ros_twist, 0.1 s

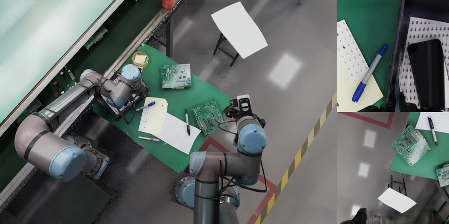R 379 -376 423, 49 -1 -87, 2 100 0, 88. L 391 114 89, 0 0 -100, 33 94 0, 8. Camera 65 -165 1467, 20 7 -98, 34 -94 1

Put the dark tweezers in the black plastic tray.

right_twist: {linear: {x: 0.000, y: 0.000, z: 0.000}, angular: {x: 0.00, y: 0.00, z: 0.00}}
right_gripper: {position: 0.088}
left_twist: {linear: {x: -0.006, y: 0.064, z: 0.005}, angular: {x: -0.02, y: 0.03, z: 0.15}}
left_gripper: {position: 0.000}
